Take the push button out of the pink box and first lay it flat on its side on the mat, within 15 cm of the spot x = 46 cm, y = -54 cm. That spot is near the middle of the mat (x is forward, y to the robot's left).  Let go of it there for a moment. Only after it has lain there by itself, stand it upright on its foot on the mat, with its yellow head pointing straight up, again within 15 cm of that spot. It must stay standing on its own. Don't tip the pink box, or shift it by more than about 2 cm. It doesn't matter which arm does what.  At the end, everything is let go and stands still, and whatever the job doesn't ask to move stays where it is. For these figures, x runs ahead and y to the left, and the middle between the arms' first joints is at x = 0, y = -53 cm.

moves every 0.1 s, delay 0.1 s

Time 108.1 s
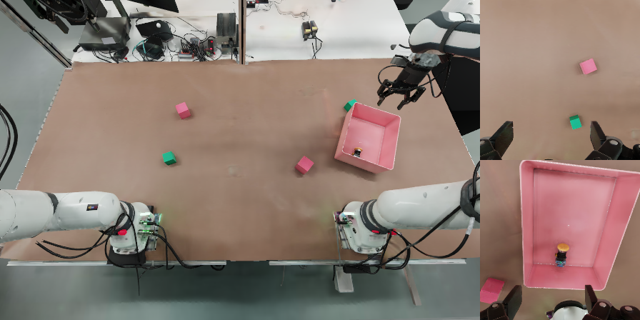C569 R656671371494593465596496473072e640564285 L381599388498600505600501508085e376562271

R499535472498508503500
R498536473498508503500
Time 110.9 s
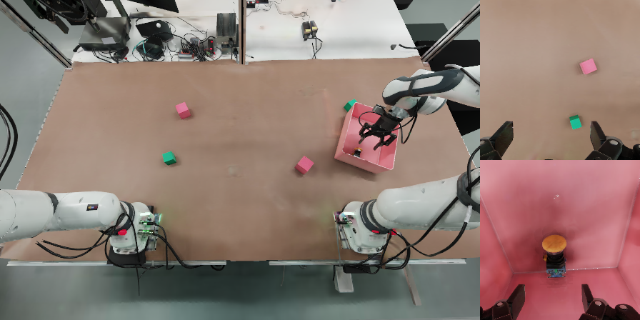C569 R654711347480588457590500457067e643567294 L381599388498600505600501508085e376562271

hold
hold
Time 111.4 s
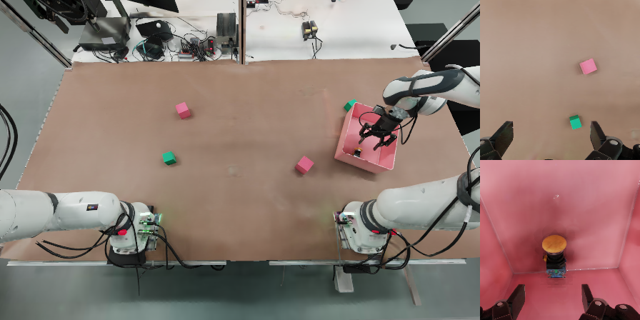C569 R654712346479588458590501457067e643567294 L381599388498600505600501508085e376562271

R492531483
R490534482
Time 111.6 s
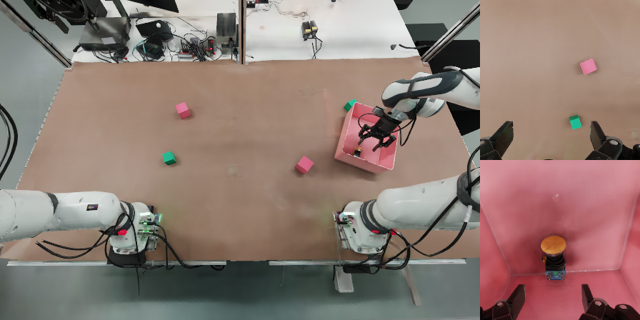C569 R654715344480589459590501457067e643567295 L381599388498600505600501508085e376562271

R490531485499498500500
R490526489
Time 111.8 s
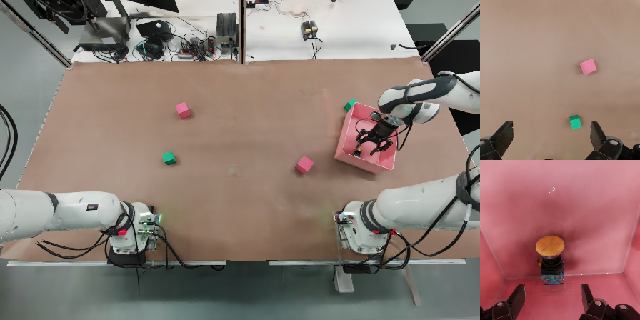C569 R653720341480589458590500457067e643568297 L381599388498600505600501508085e376562271

R492521493
R493517495
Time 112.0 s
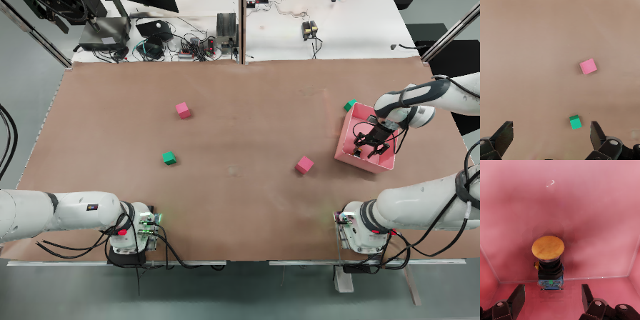C569 R652723339480589458590500457067e643569299 L381599388498600505600501508085e376562271

R493514496
R493513497
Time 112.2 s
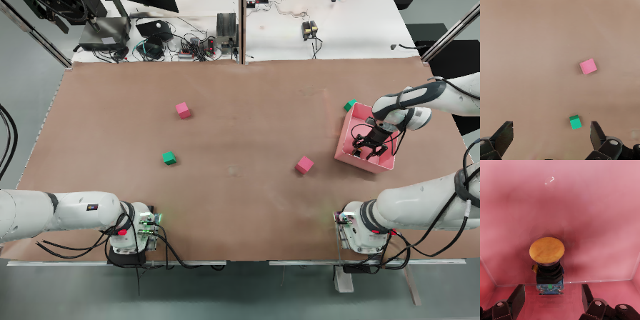C569 R652725339480589458591500457067e643569300 L381599388498600505600501508085e376562271

R494510498
R494510498
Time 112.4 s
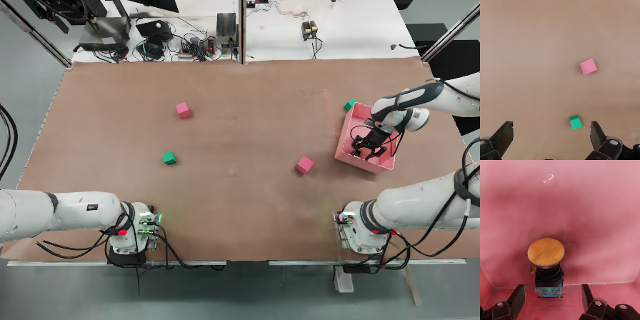C569 R652727338480589458591500457067e643570301 L381599388498600505600501508085e376562271

R494510497
R493511497
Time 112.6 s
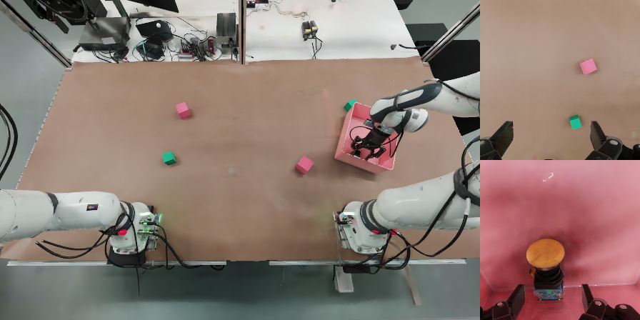C569 R652728338480589458590500457067e643570302 L381599388498600505600501508085e376562271

R493509497
R494507499
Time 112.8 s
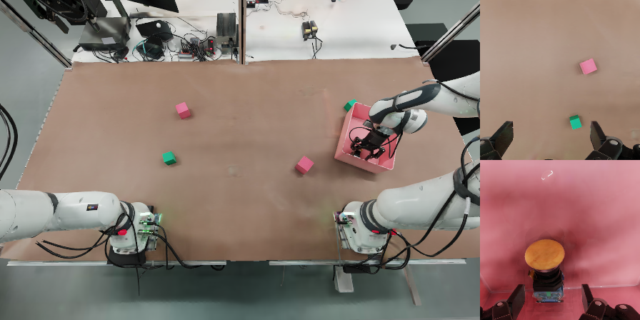C569 R651729337480589458590500457067e643570302 L381599388498600505600501508085e376562271

R495504500
R495503501
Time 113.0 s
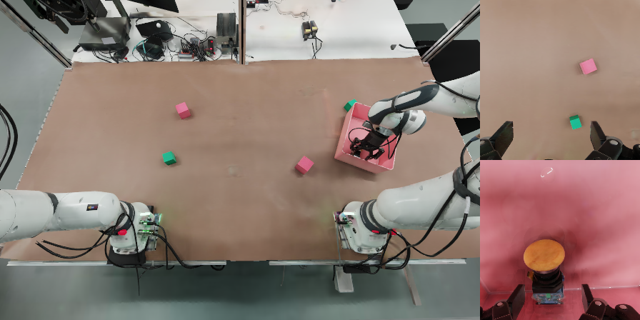C569 R651729337480588458591500457067e643570303 L381599388498600505600501508085e376562271

R495503501
R495503501499499500460
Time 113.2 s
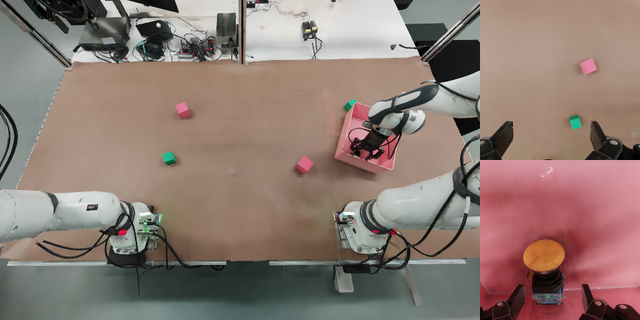C569 R651729337480589458591500458067e643570303 L381599388498600505600501508085e376562271

R496502501499499500460
R497502501499499500460
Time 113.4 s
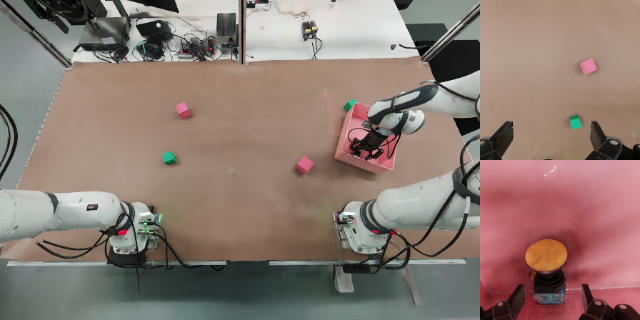C569 R650730337480588458591500458050e643571303 L381599388498600505600501508085e376562271

R499501501500500500460
R501501502500500500466
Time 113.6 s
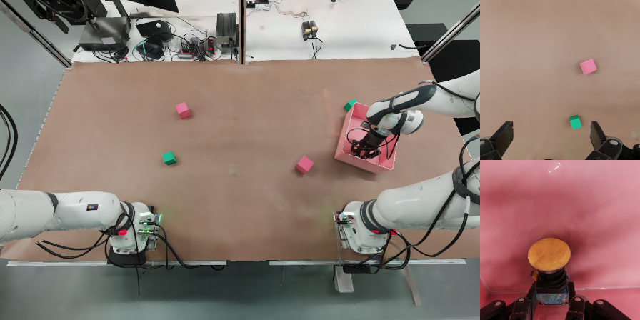C569 R650730337480588457591500459032e643571303 L381599388498600505600501508085e376562271

R501501502500501500468
R501501502500501500468
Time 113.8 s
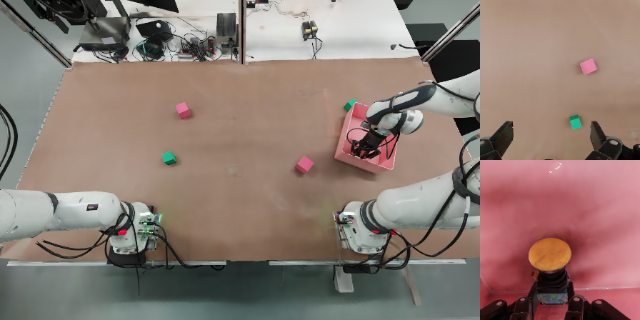C569 R650730337480588457591500459032e643571303 L381599388498600505600501508085e376562271

R501501502500501500468
R501501501
R501501501
R502501501
R502501501
R502501501
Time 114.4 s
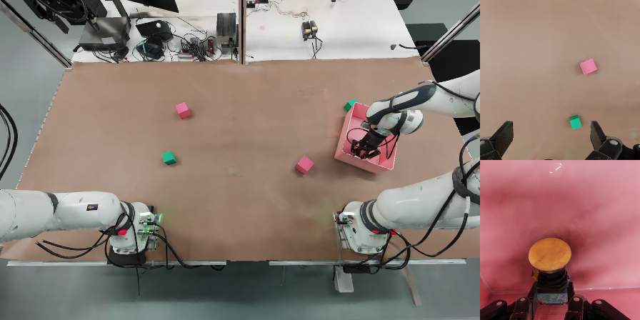C569 R650730337480588458591501458032e643571303 L381599388498600505600501508085e376562271

R502501501
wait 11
R503490504
R505479507
R507465511
R507453510
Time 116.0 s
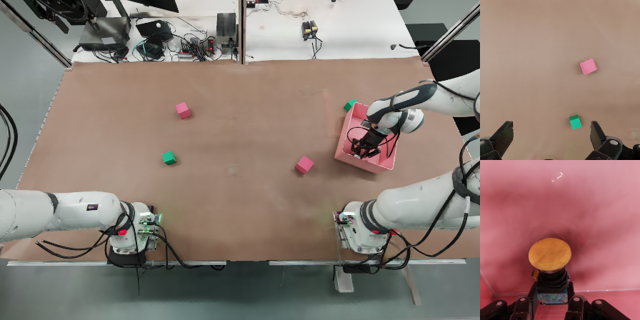C569 R650728340480589458591501458032e643571303 L381599388498600505600501508085e376562271

R508442509
R508436507
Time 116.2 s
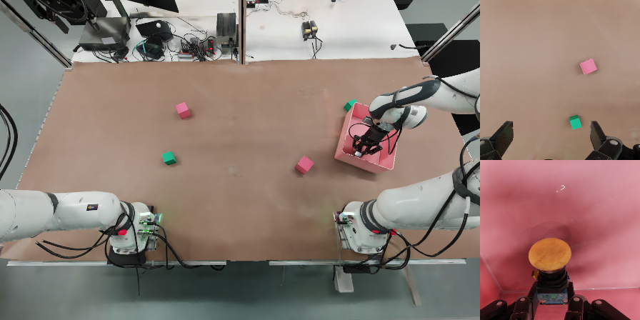C569 R651724343478588458590502457032e643570301 L381599388498600505600501508085e376562271

R505433505
R502434503
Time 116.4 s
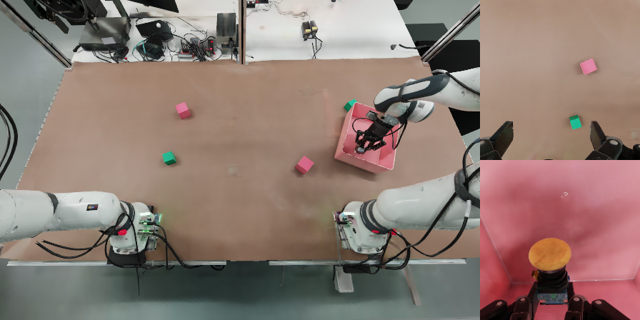C569 R651716346477588458590503457032e643568297 L381599388498600505600501508085e376562271

R493439502499500497490
R485444501499500497490
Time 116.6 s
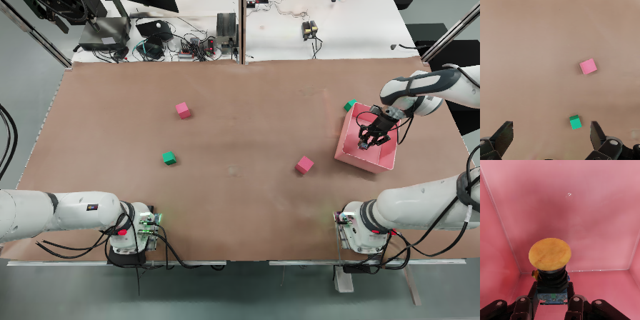C569 R650709349477588459590503456032e642566293 L381599388498600505600501508085e376562271

R473455500498500496490
R463463499498501497490
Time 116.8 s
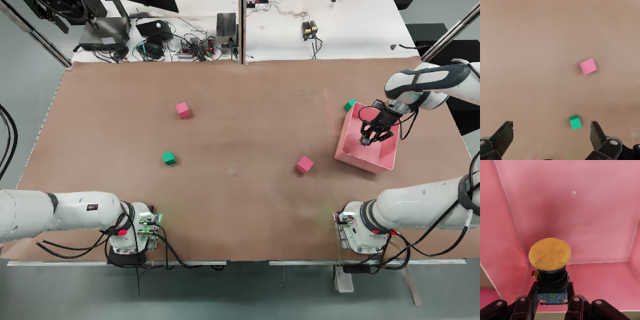C569 R648703351477588459590503456032e641565290 L381599388498600505600501508085e376562271

R456473498498501497490
R452479497499502498490
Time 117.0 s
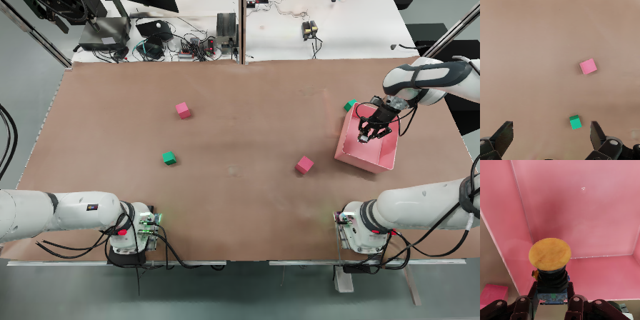C569 R641700352478588459589502455032e640565289 L381599388498600505600501508085e376562271

R451482496499503499490
R452484495499503499490
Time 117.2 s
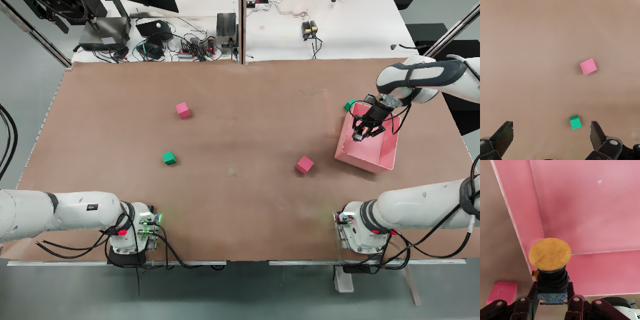C569 R634700353478588458589501454032e639565288 L381599388498600505600501508085e376562271

R453484496500504499490
R454485498500504499490
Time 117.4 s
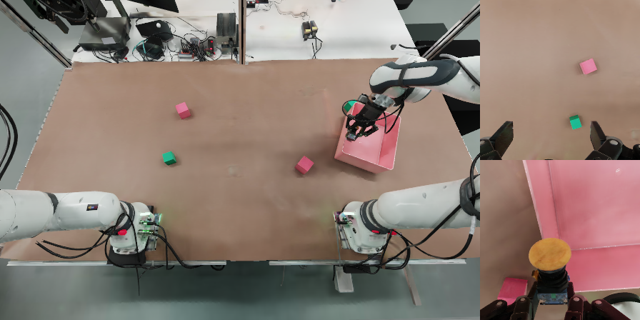C569 R626700353477588458588501453032e637565288 L381599388498600505600501508085e376562271

R454486499501504498490
R454487500501504498490
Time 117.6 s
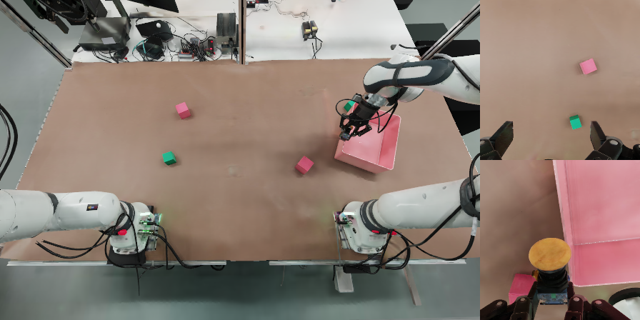C569 R619699354476588458587501451032e636565288 L381599388498600505600501508085e376562271

R454489501501503498490
R454490501501503498490
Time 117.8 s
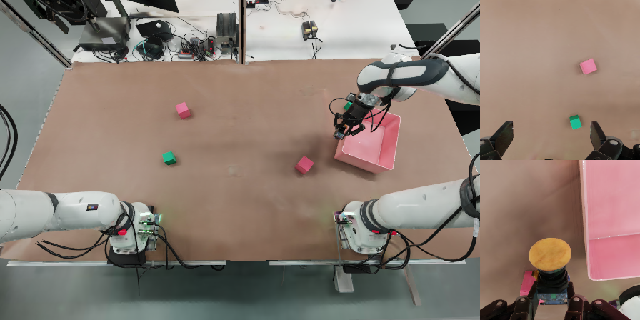C569 R611698354475588459586501450032e635565288 L381599388498600505600501508085e376562271

R455492502500503498490
R455494503500504499490
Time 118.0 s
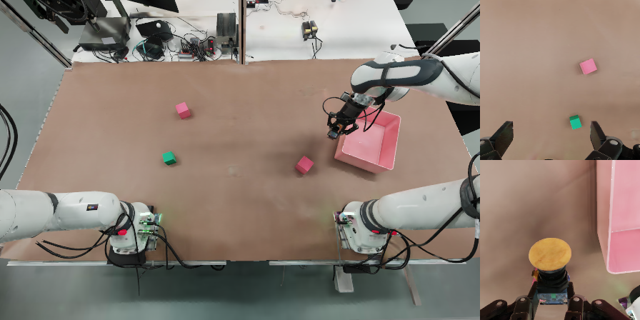C569 R604698355475588460586501449032e634565288 L381599388498600505600501508085e376562271

R454496504500504499490
R454498504500504499490
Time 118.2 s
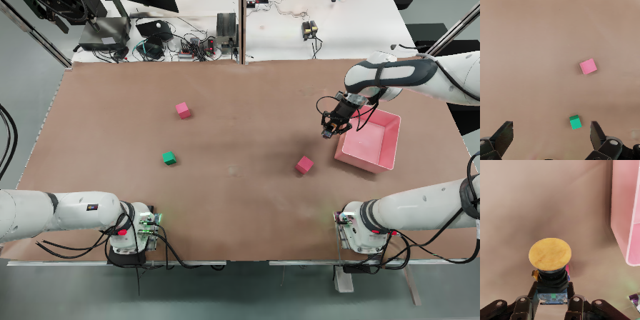C569 R597698356474588461585502447032e632565289 L381599388498600505600501508085e376562271

R454499504499503498490
R454499504499503498490
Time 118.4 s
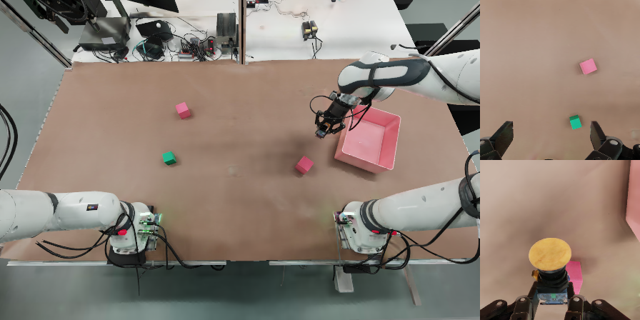C569 R590698356473588461584501445032e631566291 L381599388498600505600501508085e376562271

R454499505499503498490
R453499506500504499490
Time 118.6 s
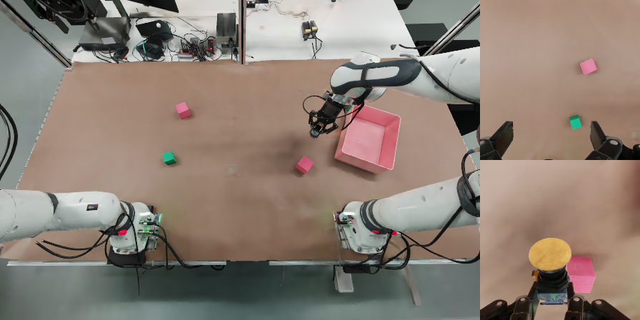C569 R583699357473588461583501444032e629567293 L381599388498600505600501508085e376562271

R453499506500504499490
R454499505500504499490
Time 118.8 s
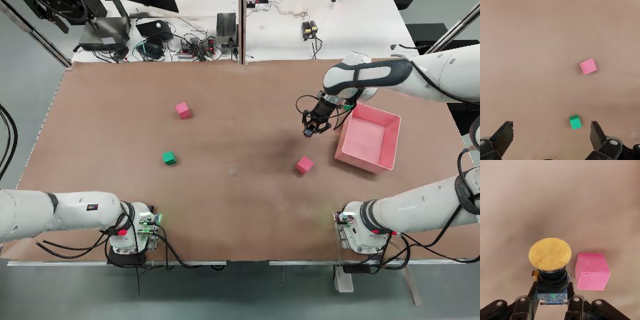C569 R575700358472588462582501442032e627568295 L381599388498600505600501508085e376562271

R454499505500503499490
R454499505500503499490
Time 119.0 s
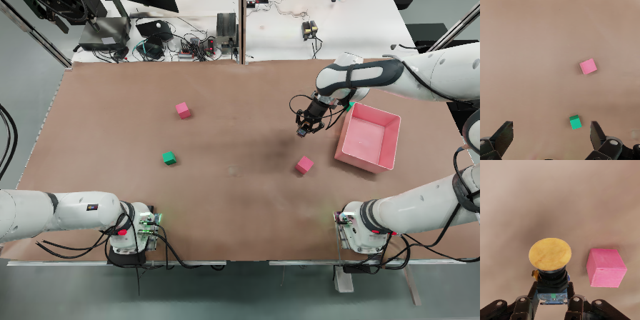C569 R568701359471588462581501441032e625569297 L381599388498600505600501508085e376562271

R453500506500503499490
R452500506499503499490
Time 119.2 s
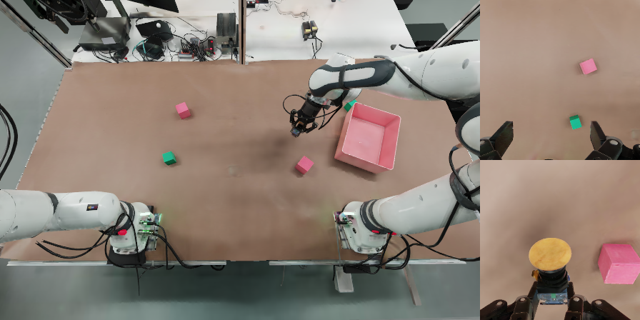C569 R561701360471588463580501440032e623570300 L381599388498600505600501508085e376562271

R452500506499503499490
R452500506500504499490
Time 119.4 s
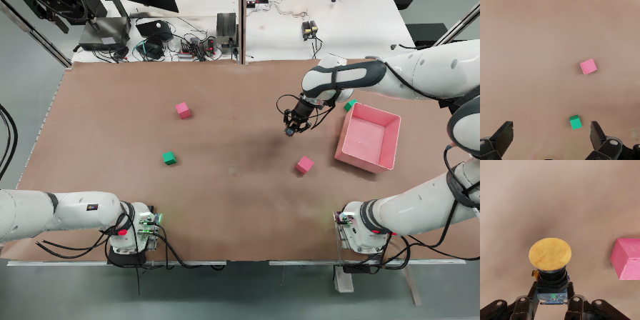C569 R554702361470588463579501439032e621572302 L381599388498600505600501508085e376562271

R452500507500504499490
R452500506500504499490
